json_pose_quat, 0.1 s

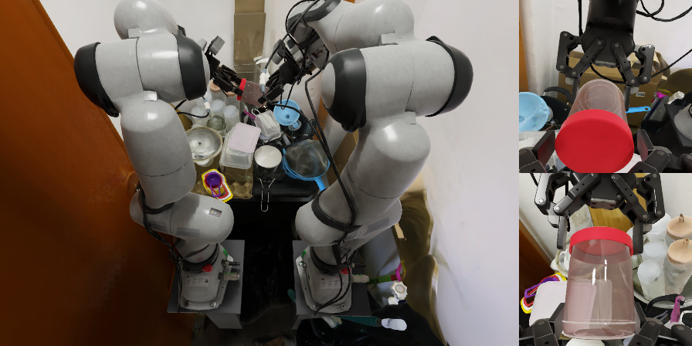R 498 16 356, -4 73 -69, 99 -7 -13, 73. L 506 79 378, -17 -83 -53, -96 2 27, 89. Camera -309 -5 959, 60 3 -80, 2 -100 -2
{"right": {"position": [0.498, 0.016, 0.356], "rotation": [0.311, -0.689, -0.607, -0.246], "gripper": 0.073}, "left": {"position": [0.506, 0.079, 0.378], "rotation": [0.420, 0.655, -0.579, 0.243], "gripper": 0.089}}

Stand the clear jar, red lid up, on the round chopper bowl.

{"right": {"gripper": 0.033}, "left": {"position": [0.505, 0.080, 0.378], "rotation": [0.421, 0.658, -0.576, 0.241], "gripper": 0.086}}
